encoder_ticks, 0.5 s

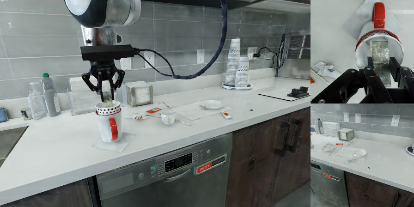R joints 25 21 8 -95 -10 122 35, 599 346 166, 14 -2 -99, -1 100 -2, 31. Camera 41 398 310, 88 -36 -31, -39 -92 -4
2330,2287,2139,970,1932,3441,2446,31

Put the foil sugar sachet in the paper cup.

2326,2324,2136,933,1924,3532,2459,44
